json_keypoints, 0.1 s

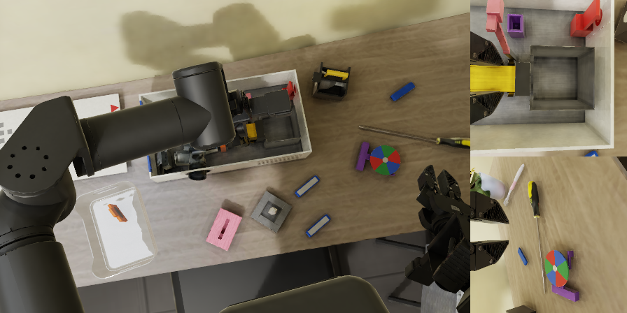R 241 -388 149, 62 -35 -71, 49 87 0, 24. L 413 -18 54, 0 -20 -98, -100 -1 0, 33. Camera 202 34 990, 16 -3 -99, -16 -99 0
{"right": {"points": [167.1, -346.8, 233.6, 230.6, -407.3, 148.8, 252.0, -369.4, 149.0]}, "left": {"points": [413.0, 6.3, 172.0, 386.2, -18.3, 54.6, 439.0, -17.9, 54.3]}}

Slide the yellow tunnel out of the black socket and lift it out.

{"right": {"points": [167.0, -346.8, 233.5, 230.5, -407.4, 148.8, 251.9, -369.5, 149.0]}, "left": {"points": [411.5, 3.5, 171.6, 400.6, -21.0, 54.2, 420.6, -20.9, 54.0]}}
